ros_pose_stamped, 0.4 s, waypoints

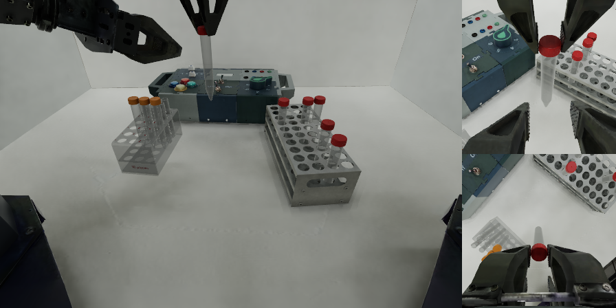R 285 51 256, -2 -1 -100, -77 -64 2, 19. L 242 105 236, 59 -69 -42, -77 -64 -1, 31. Camera -117 8 313, 80 2 -60, 1 -100 -2
right_pose: {position: {x: 0.2846, y: 0.0515, z: 0.2557}, orientation: {x: 0.906, y: -0.423, z: -0.007, w: 0.010}}
right_gripper: {position: 0.0190}
left_pose: {position: {x: 0.2422, y: 0.1047, z: 0.2355}, orientation: {x: 0.763, y: -0.357, z: 0.490, w: 0.226}}
left_gripper: {position: 0.0315}

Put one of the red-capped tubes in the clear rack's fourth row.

right_pose: {position: {x: 0.2831, y: 0.0580, z: 0.2627}, orientation: {x: 0.907, y: -0.421, z: -0.005, w: 0.001}}
right_gripper: {position: 0.0060}
left_pose: {position: {x: 0.2455, y: 0.1028, z: 0.2340}, orientation: {x: 0.765, y: -0.359, z: 0.486, w: 0.223}}
left_gripper: {position: 0.0319}
